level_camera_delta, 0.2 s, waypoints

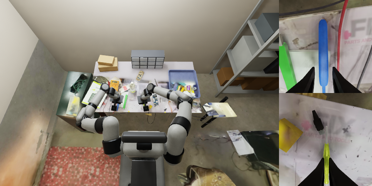R 22 1191 527, 0 100 0, -98 0 -18, 6. L -198 1181 527, 0 100 0, -99 0 15, 26. Camera 1205, -1 89 46, 100 1 0

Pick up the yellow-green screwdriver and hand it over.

R501495500499500500494 L501494499499500500501
